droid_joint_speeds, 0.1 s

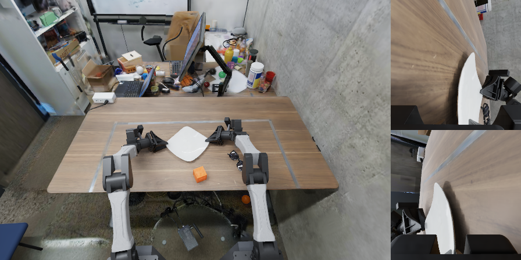R joints 0 160 134 -19 -58 36, 587 -90 22, 37 85 -37, 6 -42 -90, 5. L joints 7 147 105 2 59 -43, 562 155 26, 50 -80 -33, 0 -38 92, 35. Camera -65 18 888, 65 -4 -76, -4 -100 1

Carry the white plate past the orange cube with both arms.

[0.00, 0.00, 0.00, 0.00, 0.00, 0.00, 1.00, -0.09, 0.07, 0.15, 0.00, -0.07, -0.10, 0.52]
